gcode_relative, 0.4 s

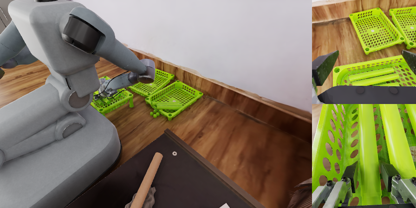R 170 263 78, -11 68 -72, 96 -10 -24, 36. L 304 325 381, 79 -23 -57, -28 -96 -1, 101. Camera -249 -723 866, 58 49 -66, 64 -77 0

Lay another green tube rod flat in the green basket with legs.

T1 G91 G1 X0.6 Y-3.2 Z8.1 A0.1 B0.1 C0.0 S36.4
